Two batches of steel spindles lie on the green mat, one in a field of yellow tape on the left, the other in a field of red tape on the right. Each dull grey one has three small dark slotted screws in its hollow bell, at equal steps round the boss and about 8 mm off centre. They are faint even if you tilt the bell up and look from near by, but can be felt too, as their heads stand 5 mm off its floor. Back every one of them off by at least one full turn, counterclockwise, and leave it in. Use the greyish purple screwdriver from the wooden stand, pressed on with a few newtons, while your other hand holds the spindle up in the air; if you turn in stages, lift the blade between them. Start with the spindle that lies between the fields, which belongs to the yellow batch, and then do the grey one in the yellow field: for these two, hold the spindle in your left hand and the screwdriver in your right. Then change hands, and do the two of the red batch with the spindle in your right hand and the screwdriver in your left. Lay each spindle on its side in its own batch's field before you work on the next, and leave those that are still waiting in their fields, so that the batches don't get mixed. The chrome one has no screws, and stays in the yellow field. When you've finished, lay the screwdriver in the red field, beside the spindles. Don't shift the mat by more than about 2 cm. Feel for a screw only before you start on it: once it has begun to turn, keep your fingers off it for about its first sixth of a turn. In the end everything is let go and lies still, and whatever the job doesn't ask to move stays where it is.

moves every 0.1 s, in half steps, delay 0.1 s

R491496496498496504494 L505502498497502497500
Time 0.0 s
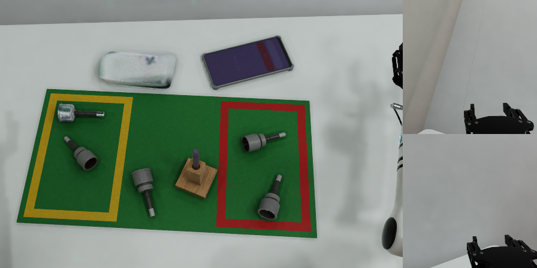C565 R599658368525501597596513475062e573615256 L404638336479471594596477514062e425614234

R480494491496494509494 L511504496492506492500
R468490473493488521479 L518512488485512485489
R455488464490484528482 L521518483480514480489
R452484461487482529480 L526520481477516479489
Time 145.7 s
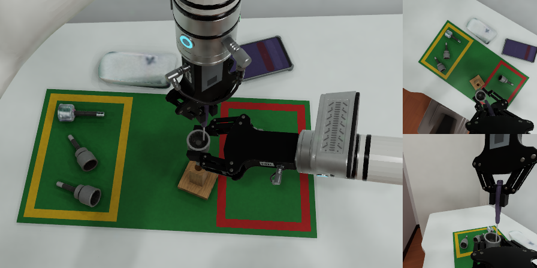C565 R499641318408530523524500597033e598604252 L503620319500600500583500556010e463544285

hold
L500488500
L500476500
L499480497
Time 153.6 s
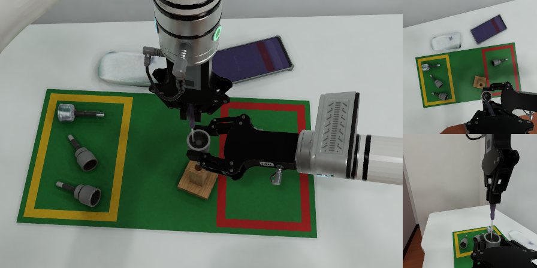C565 R499641318408531523525500597033e598604252 L499621318500600500600500501010e459545286

L502500501500402500491
L502500501502402501491
L502500501502402501491
L501500503500404500491
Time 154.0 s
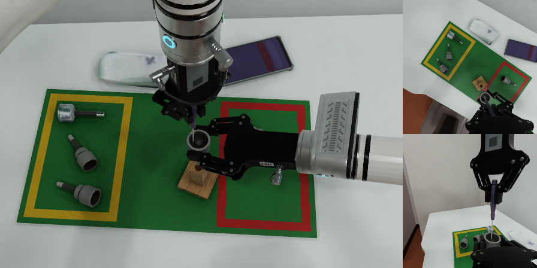C565 R499641318408531523524500597033e598604252 L499621318500600500572500569010e459544286

L499500502500404500491
L499500502500402500491
L499500502500404500491
L498500504500402500491
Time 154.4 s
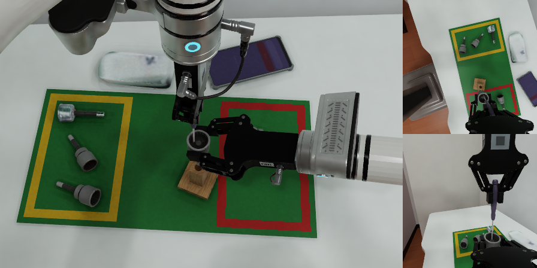C565 R499641318408531523524500597033e598604252 L499621319501600500507500600010e459544286

L499500502499402502491
L499500502499402502491
L497500501501402503491
L497500501500404500491
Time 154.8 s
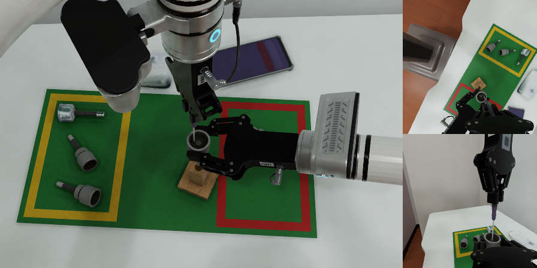C565 R499641318408530523524500597033e598604252 L499621319500600500436500577010e459544286

L497500501500404500491
L496500500500402500491
L498500499500446500491
L498500499500490500491
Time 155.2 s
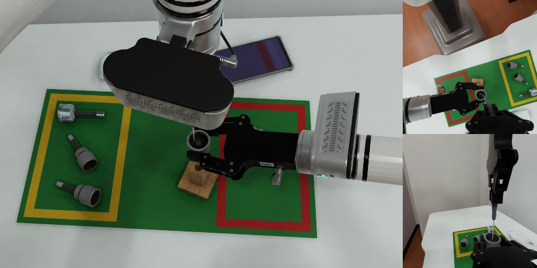C565 R499641318408530523524500597033e598604252 L499621319500600500404500527010e459544286

hold
hold
L498488499
L498476499
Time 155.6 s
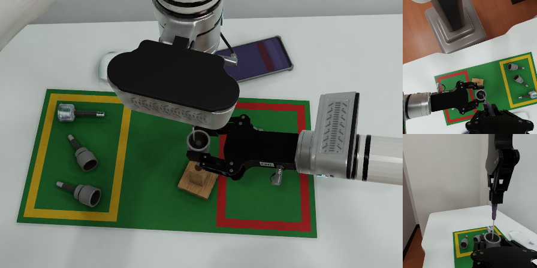C565 R499641318408530523524500597033e598604252 L499620319500600500404500527010e459544286

L502480496
R504508502 L507490494
R504508500 L511496490498514499491
R503508499 L515498487498530499491
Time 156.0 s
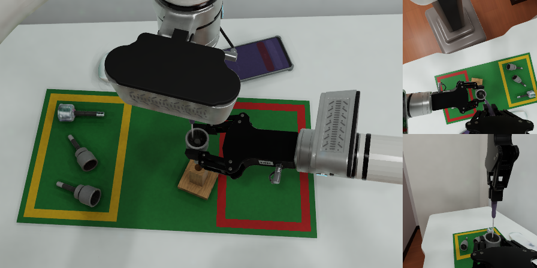C565 R499640318407529523524501597033e598604252 L499618319500600500405500531010e459543285

R503506499 L509498489500564500491
R503506499 L505498494500594500491
R503506499 L502496496500602500491
R502504501 L501498498500600500491
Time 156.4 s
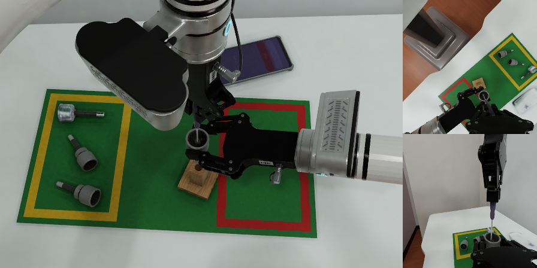C565 R499641318407530523525500597033e598604252 L500618318500600501440499580010e460543285

L502498496498602499491
L499498497498602499491
L499498497500600500491
L500498496500600500491
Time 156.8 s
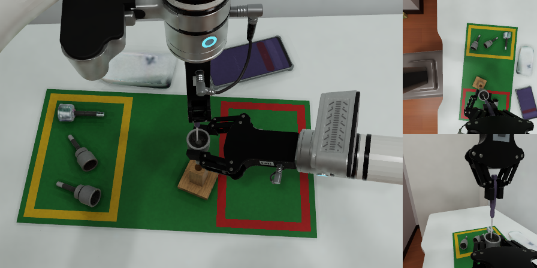C565 R499641319408530523525500597033e598604252 L500618317500600500513500599010e460543285

L499496497500602500491
L499496497500602500491
L499498497500600500491
L499498497500600500491
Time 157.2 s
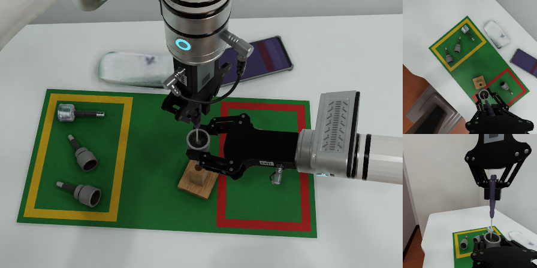C565 R499641319408530523525500597033e598604252 L500618317500600500579500561010e459543286

L499496497500600500491
L501496498500600500491
L499498497500602500491
L499498497497602501491
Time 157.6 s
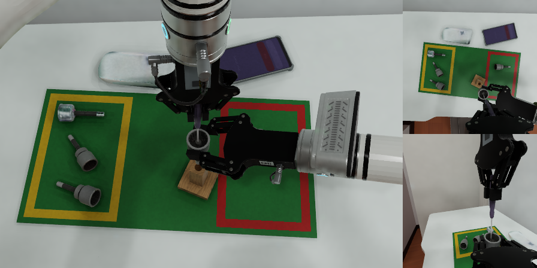C565 R499641319408530523525500597033e598604252 L500618317500600501599500489010e459543286

L499496497497600501491
L502496496500600500491
L502498495500602500491
L501498498500602500491
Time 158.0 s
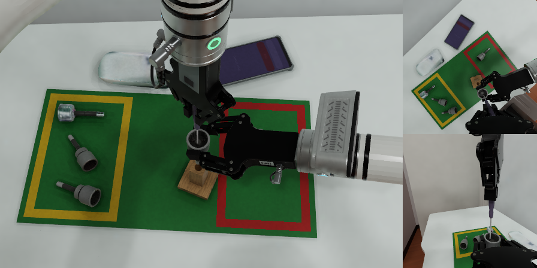C565 R499641319408530523525500597033e598604252 L500618317500600500563500423010e459543286

L501498498500600500491
L501498498498600499491
L501498498498602499491
L499498497500600500491
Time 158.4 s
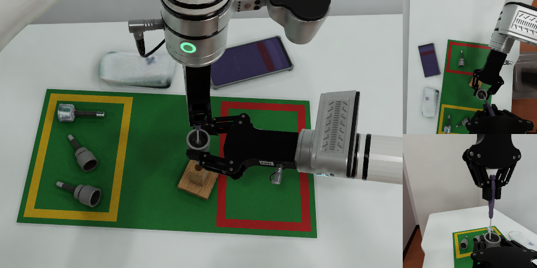C565 R499641319408530523524500597033e598604252 L500618317500600500491500400010e459543286

L501498494500602500491
L499496497500602500491
L499500497500556500491
L500504496498512499491
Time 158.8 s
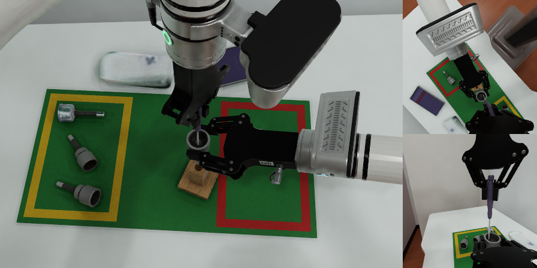C565 R499641319408530523524500597033e598604252 L500618316500600500434500425010e458544286

L499506497
L501508498
L503506497
L502502496
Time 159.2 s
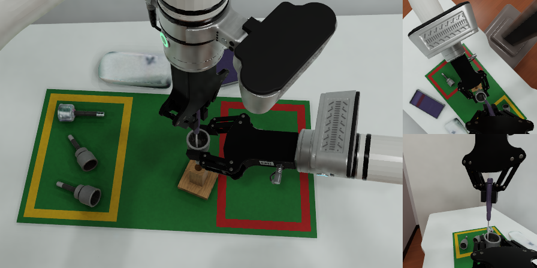C565 R499641319408530523524500597033e598604252 L500620316500600500434500425010e458544286

hold
hold
hold
hold
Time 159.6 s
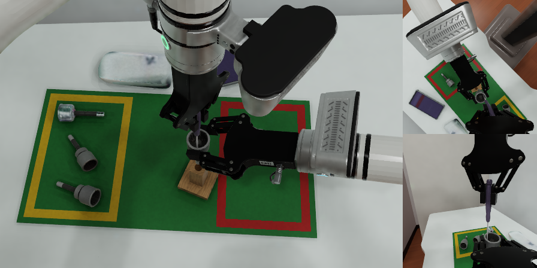C565 R499641319408530523524500597033e598604252 L500620316500600500433500425010e458545286

L501498503
L502498505
hold
hold
L501502498
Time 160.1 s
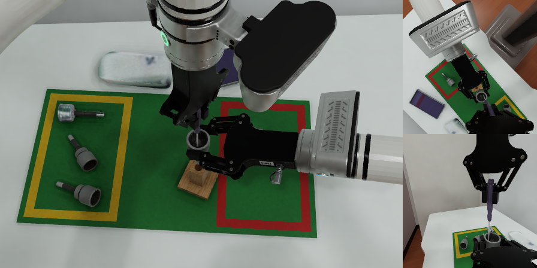C565 R499641319408530523524500597033e598604252 L500620316500600500434500425010e458545286

L501504498
L501506498
L500506500
L500504500
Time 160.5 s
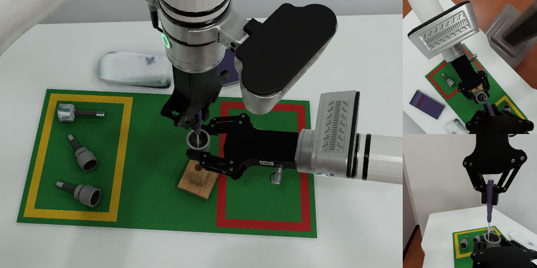C565 R499641319408530523525500597033e598604252 L500620316500600500433500425010e458545286

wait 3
L500504500
L500504500
L498504499500454500491
L498502499500408500491
R498496499 L498500499500398500491
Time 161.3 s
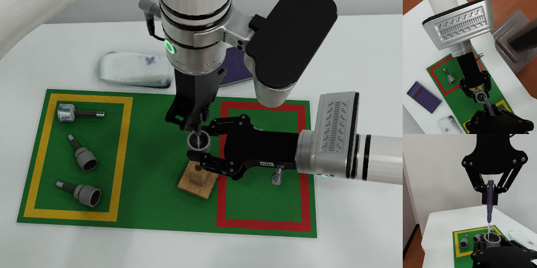C565 R499642318408531523524500597033e598604252 L500621316500600500463500407010e458545286

R498496499 L498500499500398500491
R498496499 L500500500500396500491
R498496499 L500500500500398500491
R498496499 L500500500500398500491
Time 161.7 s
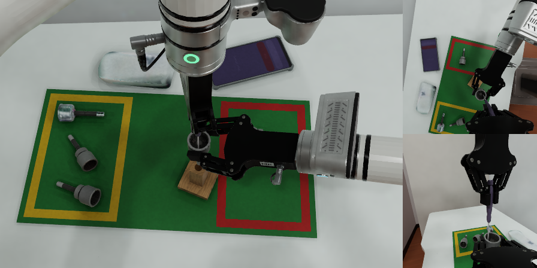C565 R499642319408531523525500597033e598604252 L500621316500600500540500408010e458545286

R498496499 L500500500500398500491
L500500500500398500491
L502500501500396500491
L502500501500398500491
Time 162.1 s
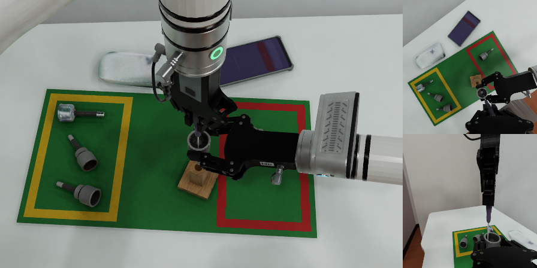C565 R499642318408531523525500597033e598604252 L501621315501600500593499464010e458545286

L502500501502398501491
L502500501502398501491
L501500503500398500491
L501500503500398500491
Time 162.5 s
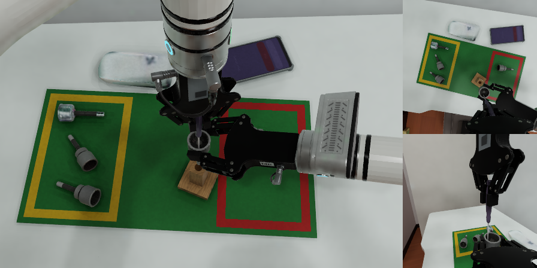C565 R499642318408531523525500597033e598604252 L501621315500600500592500540010e458545286

L501500503500396500491
L501502503500398500491
L501502503500398500491
L501502503499396502491
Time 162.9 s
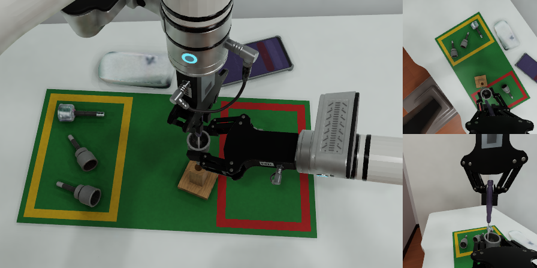C565 R499642318408531523525500597033e598604252 L501621315501600500536500593010e458544286

L501500503499398502491
L499500502502398501491
L499502502502398501491
L498502504500398500491
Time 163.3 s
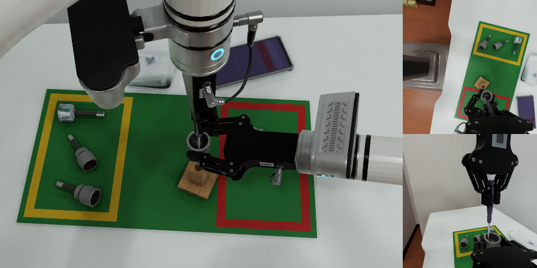C565 R499641318408531523524500597033e598604252 L501621316500600500459500591010e459544286

L498502504500396500491
L498500504502396501491
L499500502502398501491
L499500502500398500491
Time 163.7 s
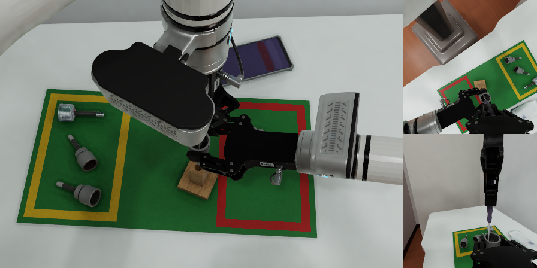C565 R499642318408531523524500597033e598604252 L501621316500600500406500535010e458544286

L497500501500398500491
L497500501500398500491
L497500501500398500491
L498500499500398500491
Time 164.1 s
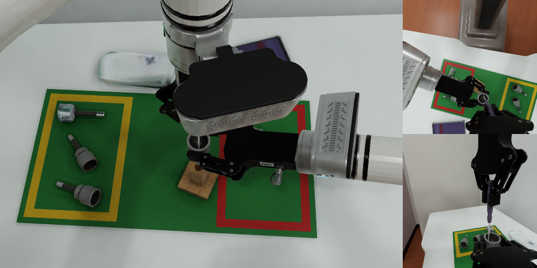C565 R499642318408531523524500597033e598604252 L501621316500600500409500458010e458544286

L500500500500398500491
L500500500500398500491
L500500500500396500491
L501500498500396500491
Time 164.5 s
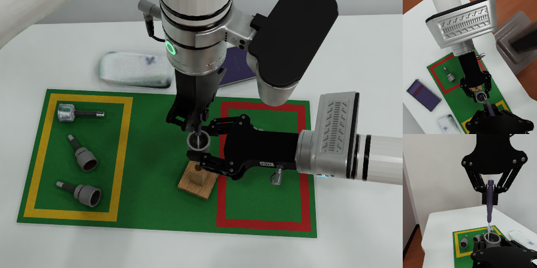C565 R499642318408531523524500597033e598604252 L500621316500600500466500406010e458543286

L501500498500398500491
L501500498500400500491
L501500498500398500491
L502500501500442500491
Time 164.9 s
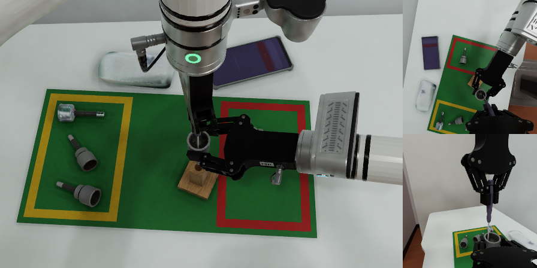C565 R499642318408531523525500597033e598604252 L500621316500600500543500410010e458543286

L502500501500488500491
hold
hold
hold
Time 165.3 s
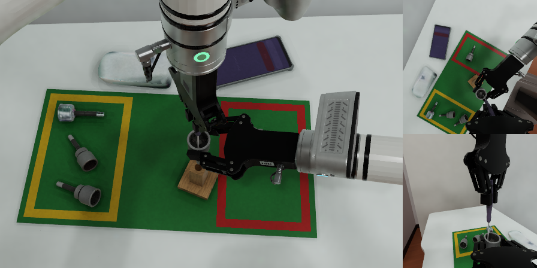C565 R499641319408531523525500597033e598604252 L500620316500600500548500412010e458542286

L501488498
L501472498
R507508494501500494490 L503458499
R516520489500500485490 L504450500
R532538477502498470490 L489476486501510498491
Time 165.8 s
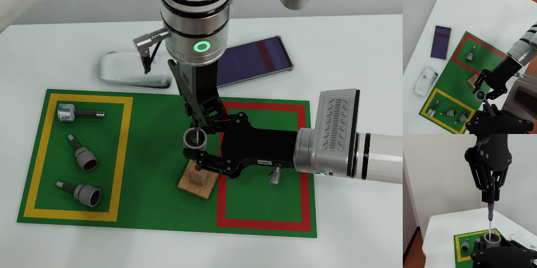C565 R498639317408531522524501597033e600602252 L500614316500600499548500412010e457541285

R544546469504498458490 L475504472501518498491
R547544473504496456490 L458524462500522500491
R547536484507496459490 L453526459500524500491
R541530492508496468490 L458522462500520500491
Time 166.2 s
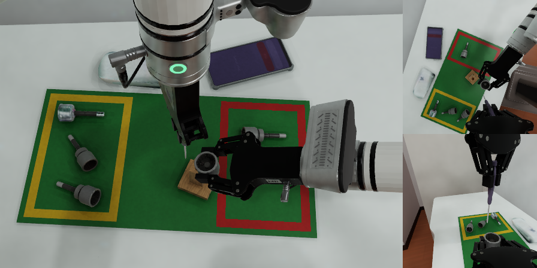C565 R504645310417552520522498598033e608592255 L494618308499600500533500405010e447540286

R536530492508494468490 L458522462501520498491
R536532494505496465490 L458526457501526498491e437494494
R532524497508494467490 L457524463500522500491e445490491
R533522504509492469490 L462520463501522498491
